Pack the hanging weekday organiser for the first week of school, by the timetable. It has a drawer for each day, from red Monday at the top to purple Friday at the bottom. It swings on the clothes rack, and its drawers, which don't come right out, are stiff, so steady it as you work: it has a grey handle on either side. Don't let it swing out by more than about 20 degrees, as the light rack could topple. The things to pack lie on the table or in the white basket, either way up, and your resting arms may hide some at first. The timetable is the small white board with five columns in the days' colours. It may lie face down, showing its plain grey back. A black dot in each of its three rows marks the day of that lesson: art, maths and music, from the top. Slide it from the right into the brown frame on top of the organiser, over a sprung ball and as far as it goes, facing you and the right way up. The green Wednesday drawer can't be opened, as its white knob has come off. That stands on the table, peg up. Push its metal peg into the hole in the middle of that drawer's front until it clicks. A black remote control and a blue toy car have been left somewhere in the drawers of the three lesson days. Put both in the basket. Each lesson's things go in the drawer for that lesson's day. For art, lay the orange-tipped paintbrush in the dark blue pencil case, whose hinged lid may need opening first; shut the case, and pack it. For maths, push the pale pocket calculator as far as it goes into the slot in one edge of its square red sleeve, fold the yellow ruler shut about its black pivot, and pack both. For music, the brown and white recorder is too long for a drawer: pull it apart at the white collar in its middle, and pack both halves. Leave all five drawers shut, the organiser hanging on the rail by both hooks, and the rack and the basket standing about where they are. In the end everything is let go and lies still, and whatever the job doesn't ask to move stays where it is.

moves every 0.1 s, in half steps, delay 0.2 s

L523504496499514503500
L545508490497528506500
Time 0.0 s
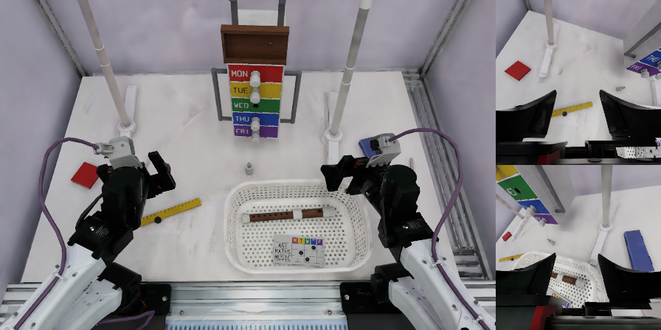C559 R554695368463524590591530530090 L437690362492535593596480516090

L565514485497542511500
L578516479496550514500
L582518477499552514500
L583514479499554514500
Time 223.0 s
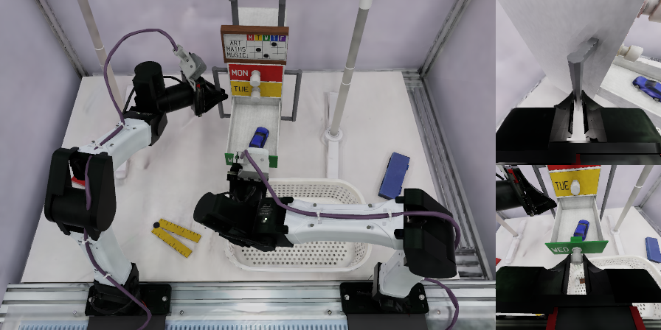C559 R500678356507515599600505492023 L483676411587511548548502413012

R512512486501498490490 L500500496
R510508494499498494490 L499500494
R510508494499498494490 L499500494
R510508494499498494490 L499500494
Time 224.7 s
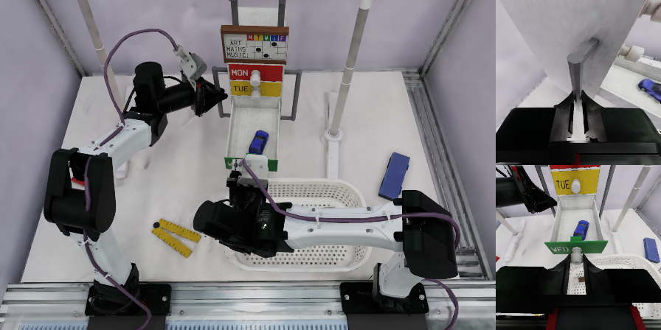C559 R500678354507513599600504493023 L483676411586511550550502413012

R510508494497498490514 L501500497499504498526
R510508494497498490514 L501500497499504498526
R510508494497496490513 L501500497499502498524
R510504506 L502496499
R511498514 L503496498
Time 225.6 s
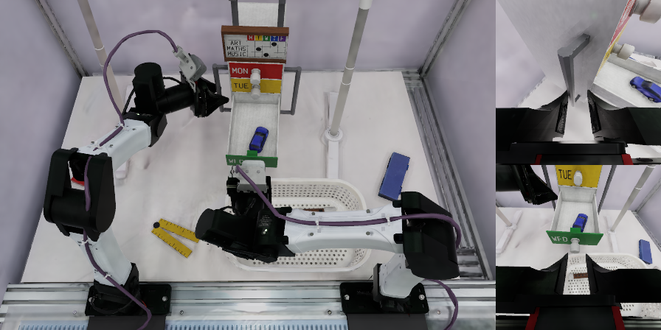C559 R501681352505515599600495496036 L482677411586512550550503414037

R487452487502500511500 L471488478
R489448486501500509500 L464482475
R496454481 L467466471504500500500
R502464480 L469456467507498500500
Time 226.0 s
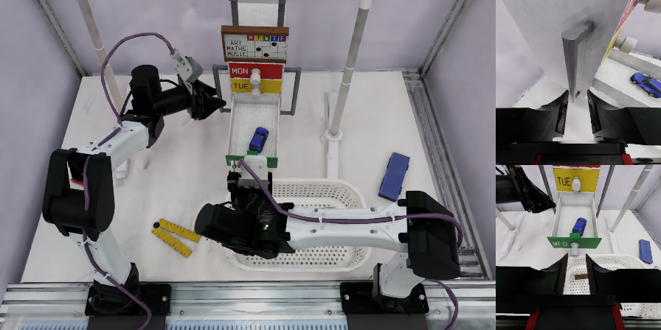C559 R501677352505515599600499495036 L480680410586513550550500413037

R511470480502500496500 L475452461505494504500
R517472481502498496500 L481454456500492507500
R520470483 L481458456496488509500
R523464484503498498500 L477464458493484511500
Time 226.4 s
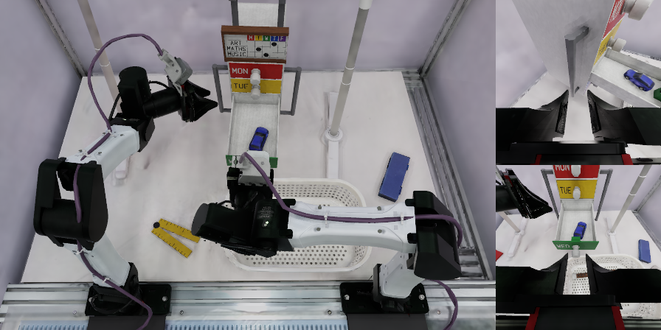C559 R501672350504516599600500496036 L475675406585512551551500414037

R529468483503496501500 L480472458488480514500
R531474482 L485480458483478515500
R535484481502494499500 L492484458481476516500
R538496482501494495500 L499480459481478516500
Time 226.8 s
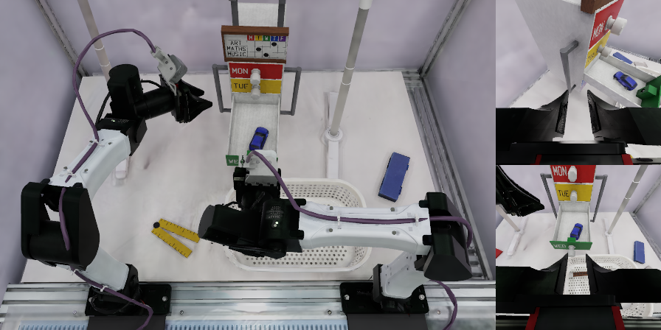C559 R504668348503516599600501497036 L473669400582516555556500417037

R544510484500492493500 L505474462486478515500
R541510483500492493500 L504468467488480514500
R549514485500492496500 L504462472492480514511
R554516489500492496500 L505460474492480514511
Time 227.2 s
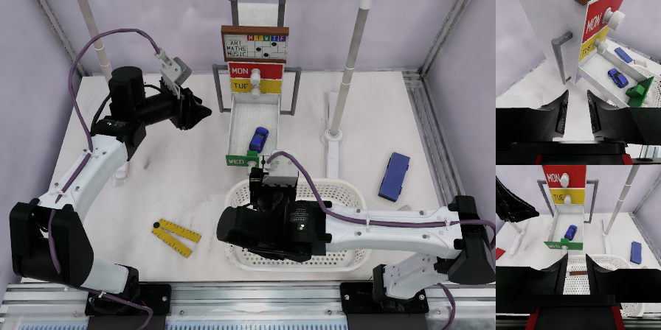C559 R512666346500516599600502500036 L473669393576527559563495422037

R560524492500492496500 L510460473492480514508
R562528498501492497500 L512460472491478512500
R555526502500492500500 L513460474493478511500
R548524507500494500500 L513460474493478511500
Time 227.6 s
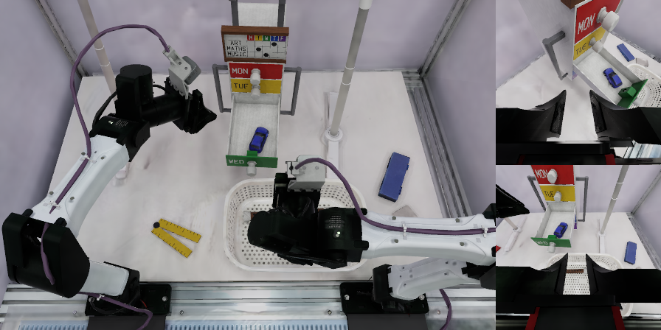C559 R522667345497516599600502503036 L476667389570536562568494427048

R540520509 L514460476493478511500
R533520508501494497500 L515460477493478511500
R526522505500494496500 L515462477494478510500
R522522506500494496500 L514470480492478510500
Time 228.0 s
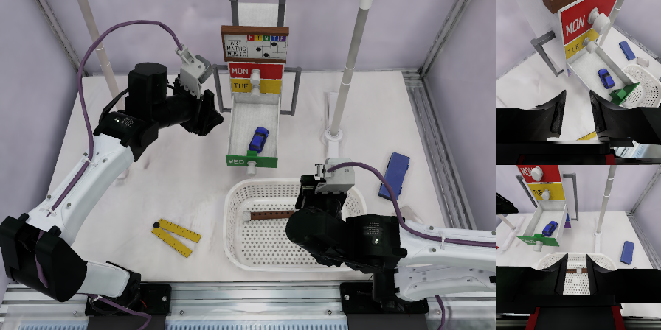C559 R533670345495515599600505505036 L480665385564544564573494432048

R515516505500494496500 L516478484490478511500
R510520506500494496500 L518480487490478511500
R506518506499494494500 L519486489490478511500
R502516503499494494500 L521490488488480512500
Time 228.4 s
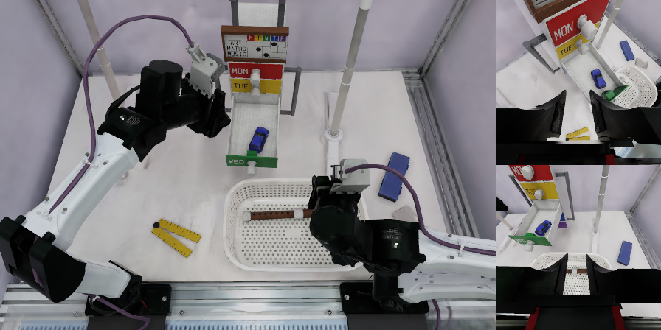C559 R539672346493515599600506506036 L484661381558549565577494436048

R497514502499496494500 L517492490490480511500
R494516501499496494500 L515488494493482511500
R492516502499496494500 L512490493494482510500
R492514502499496494500 L510488494494482510500
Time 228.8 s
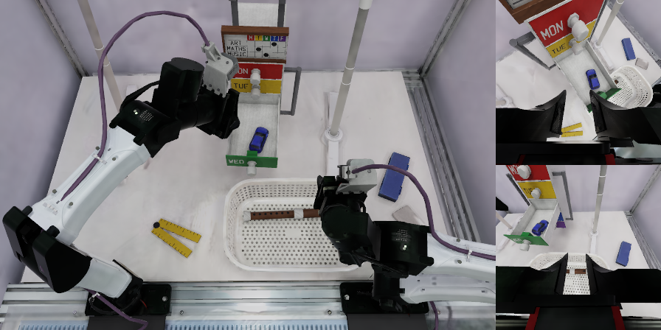C559 R541672347492514599600506507036 L489662379552556565581494441048

R489512502 L513488495495484508500
R488510500 L512488497495484508500
R488512500 L514490496495484508500
R488512500 L514490496495484508500
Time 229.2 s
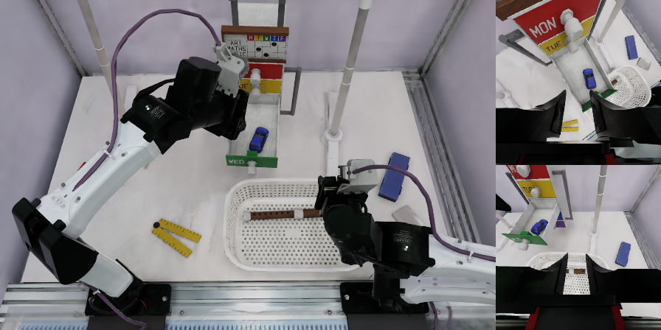C559 R542672347492514599600506508036 L492662377546561565584495446048

R489512502 L516490495496484509500
R491508501 L513490495496484509500
R494506501 L512490497496484509500
L512492497496486509500
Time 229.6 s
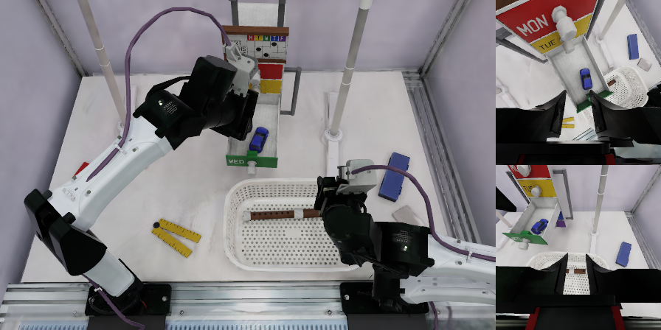C559 R541673347491515599600505508036 L495663377541565564586495450048

L511494498496486509500
L511494496496486509500
L511494496496484509500
L511494496496484509500
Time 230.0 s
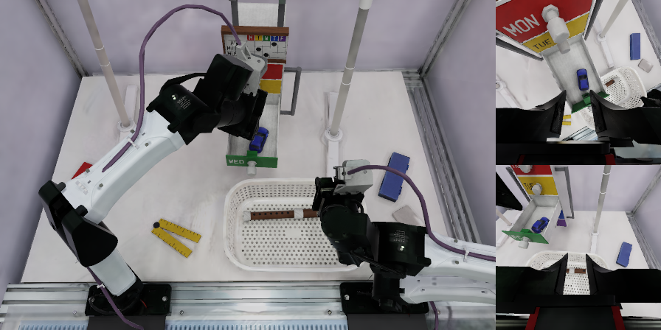C559 R540674347490515598600504509036 L498663376536569563588496453048

L511496496496484509500
L510498497496486509500
L510502497496486509500
L508504498498486508500
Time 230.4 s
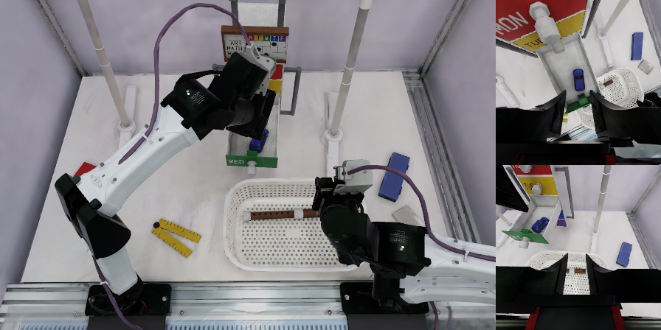C559 R540674347490515598600504509036 L501664376532572561590496457048

L502502496500488507500
L499502498501490506500
L497500499503492505500
L499502503505492504500
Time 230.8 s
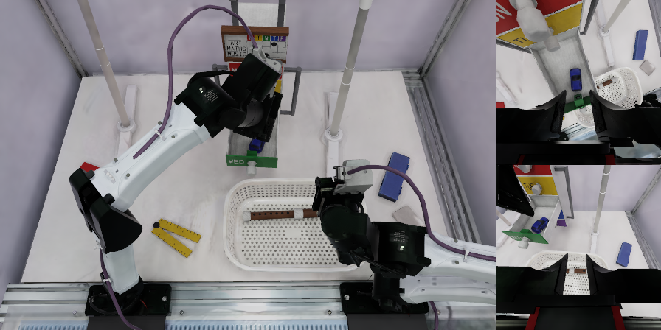C559 R540674347491515598600504509036 L504667375527576559592497461048

L501506502506494506500
L502510503504494507500
L502510503504494507500
L500508504504496507500
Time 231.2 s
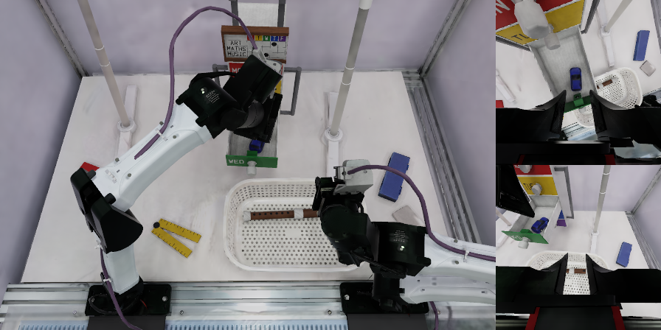C559 R540674347491515598600504509036 L504667375526576559593497463048

L500506504505496504500
L499502503505496504500
L499502503505496504500
L499498503505496504500
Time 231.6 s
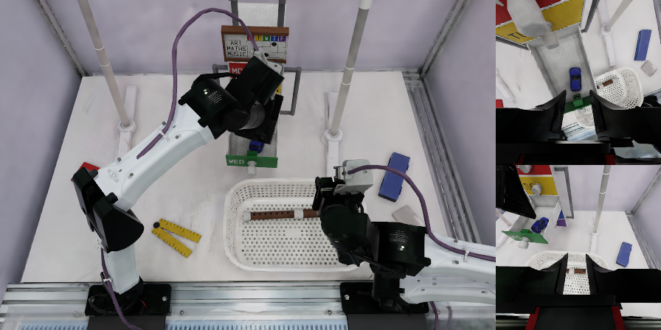C559 R540674347491515598600504509036 L504669375525577559593497463048

L500498504505498504500
L500498504
L499498505
L499498503
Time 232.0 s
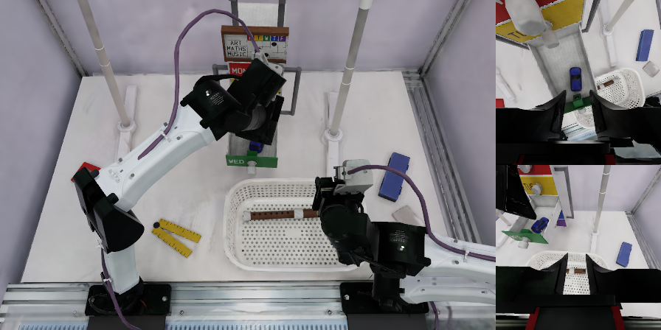C559 R540674347491515598600504509036 L504669374524576560593499464048

L501496502
L500494500
L500494500
L500512512506498499500
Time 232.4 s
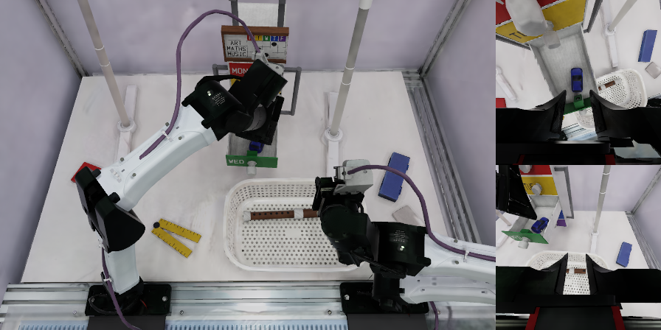C559 R540674347491515598600504509036 L504669375522576561594500465048

L501528521512498500500
L499530522510496501500
L495530515509498499500
L498510513510500494500
L497512511509500495500
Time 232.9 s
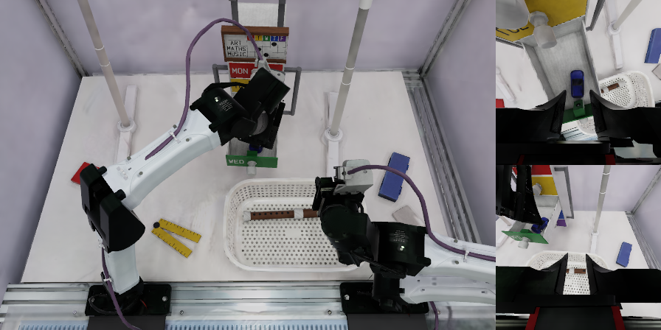C559 R540674347491515598600504509036 L504676377520576562594503466048

L492508507507500496500
L494498506509500495500
L491498505507500496500
L489498502507500496500
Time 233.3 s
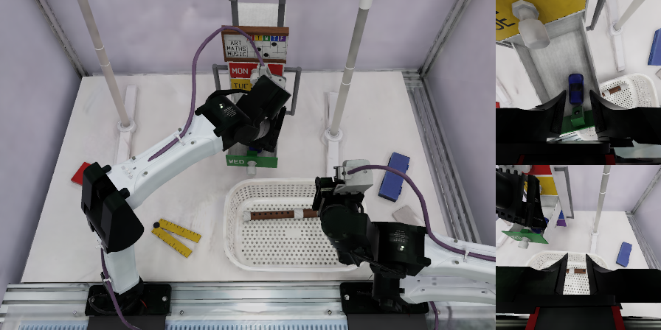C559 R540674347491515598600504509036 L506681378520575563594503467048

L489494502507500496500
L488496500505502497500
L487494498
L487490498
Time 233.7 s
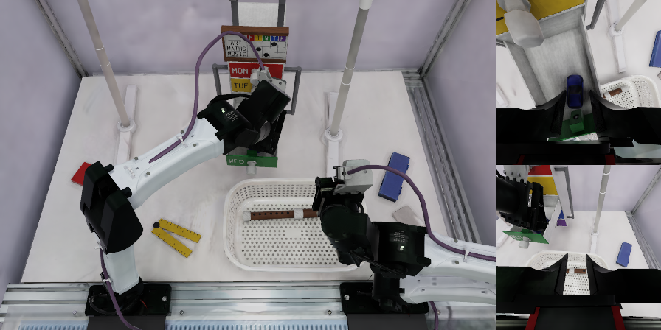C559 R540674347491515598600504509036 L506683379520574564594503467048

L486488496
L485486495
L487486494
L487486494
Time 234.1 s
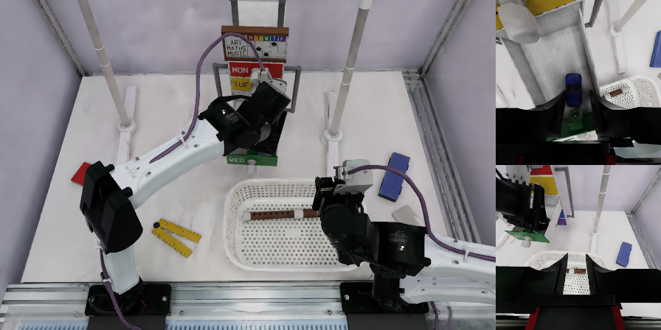C559 R540674347491515598600504509036 L506684379521574564594503466048

L487486494
L492488498
L496494500
hold
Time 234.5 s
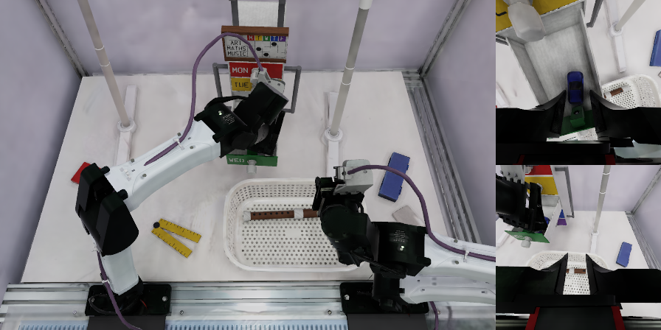C559 R540674347491515598600504509036 L505683379521573565594503466048

L501506502
L501508502
L503506501
L503506501
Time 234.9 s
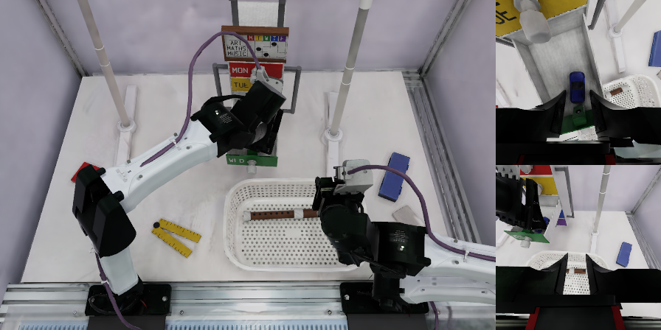C559 R540674347491515598600504509036 L504682379522572565594503466048

L502506499
L502506499
L500506500
L501504502
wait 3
L502508503
L504512507
L504512507
L501514506
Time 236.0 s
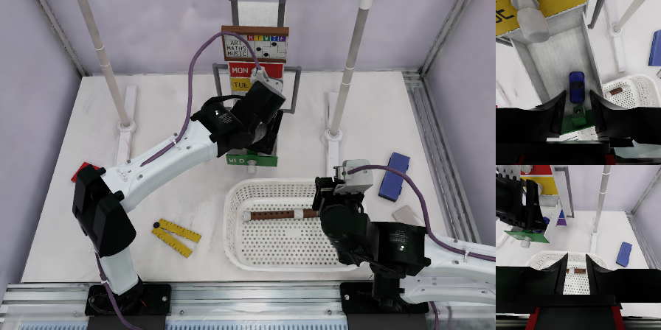C559 R540674347491515598600504509036 L505682378522573565594502465048

L502514503
L501516502498500501460
L501514502498500501460
L501514502498500501463
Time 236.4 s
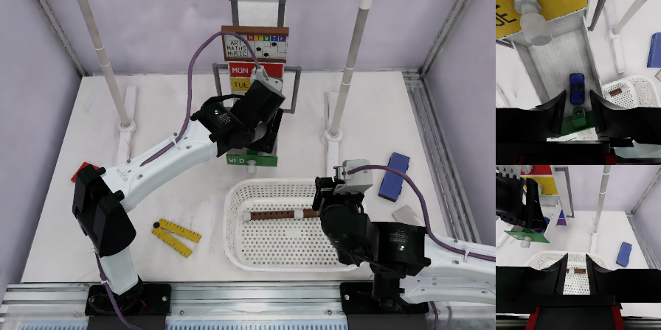C559 R540674347491515598600504509036 L505682379523572566594502466042

L500512500497500502469
L499510498497500502469
L501510497497500502469
L500510496
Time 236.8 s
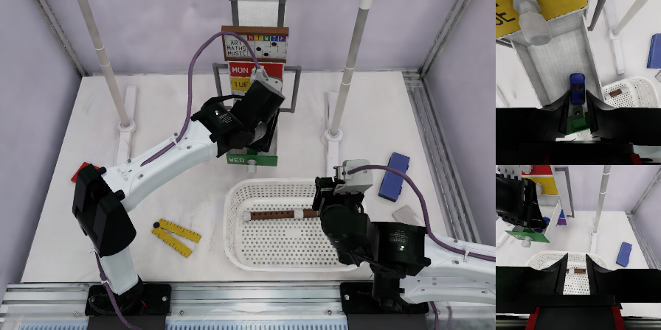C559 R540674347491515598600504509036 L505682380523572566594501466032

L500508496
L499508494
L499508494
L499506494
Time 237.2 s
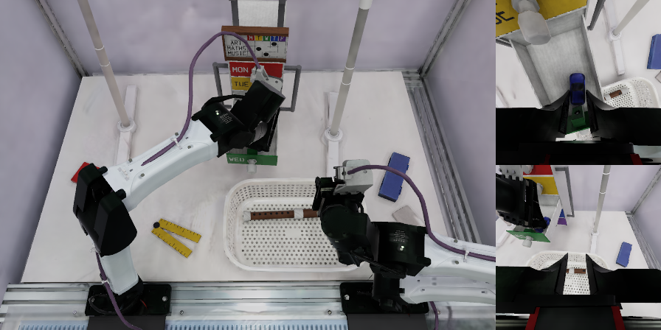C559 R540674347491515598600504509036 L505683380523571566594501466032

L499506494
L497506495
L497506495
L497504495
L497504495
L497504495
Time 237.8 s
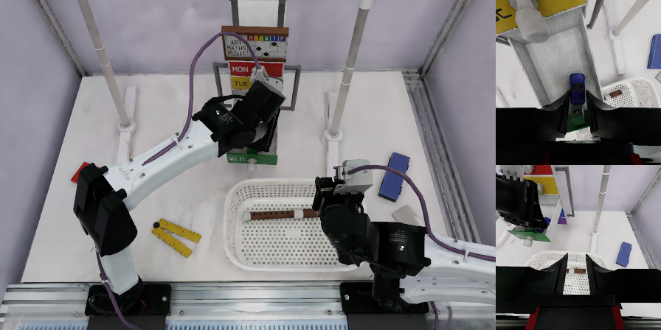C559 R540674347491515598600504509036 L505683380523572566594501466032

L496502498
L496502498
hold
hold
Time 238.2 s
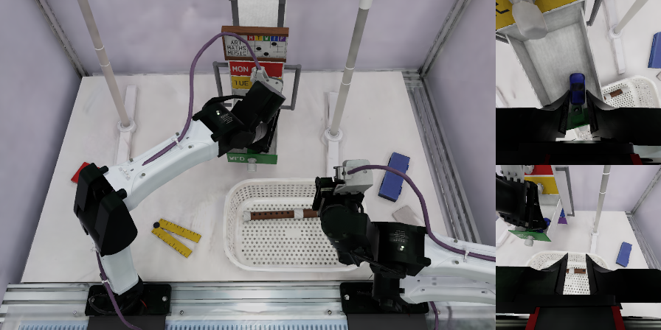C559 R540674347491515598600504509036 L505683380523572565594501466032

hold
hold
hold
R518476499502506503512 L499488503
R537452497501512506512 L500476504504498500490
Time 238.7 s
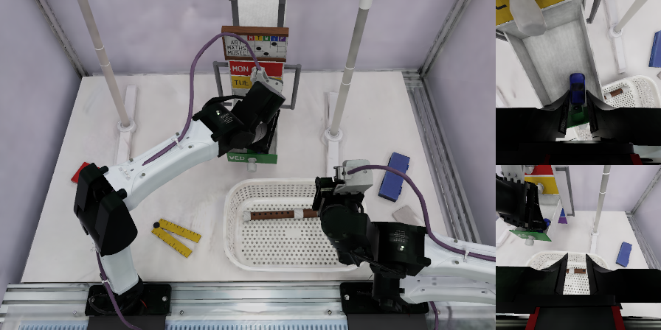C559 R540674347491515598600504509036 L505684380522573565594502466032

R545440497502514508509 L500470504
R558418496504520511500 L499464505
R570416496505522509500 L496456509508496498490
R572424497505524504500 L498454513509496495490
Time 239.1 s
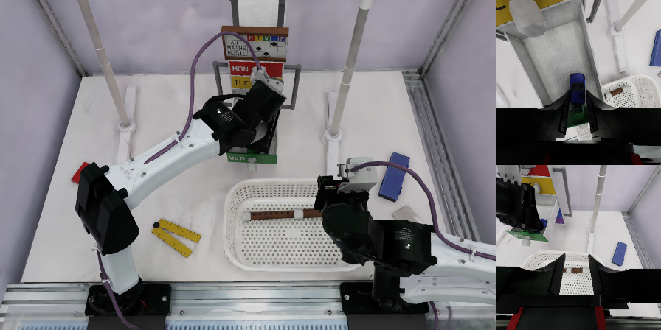C559 R543672347492516598600502507048 L505683379522574564594502466032

R579426495504524502500 L502446515510496494490
R583428495503524498500 L504438519512496493490
R570442496503520498500 L507438519514496492490
R571442495502520496500 L512430516516498488490
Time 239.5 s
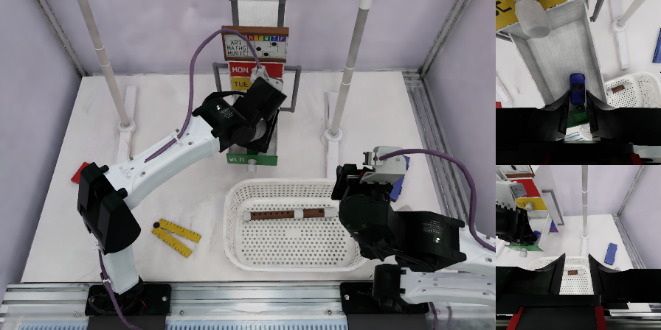C559 R552660346501515599600505499048 L503682378519576562594504465032

R574442496500522493500 L513422513518498487490
R564444495501520495500 L515424514518498487490
R570440496504522495500 L515420517517496485490
R573442494503520494500 L514424515518496487490
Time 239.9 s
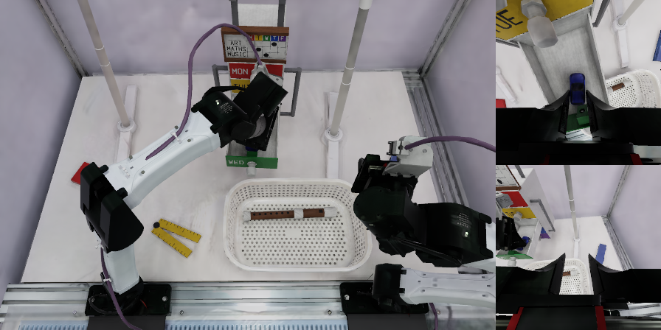C559 R562652345509515598600503491048 L503679377518577561594505465032

R570444496503520494500 L513430513516496488490
R570434493504520495500 L513430506516498488490
R566434494504518495500 L512428500516498488490
R550450494503512494500 L515428494518500487490
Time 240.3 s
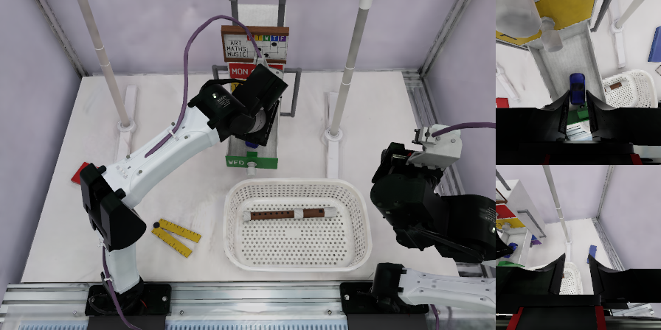C559 R571645345518515597598502481048 L503674377518577561594505466032

R530466496501508495500 L517428490518500487490
R510480497 L520428486517502485490
R503482498 L519420484519502484490
R502484499 L526416480519506482490
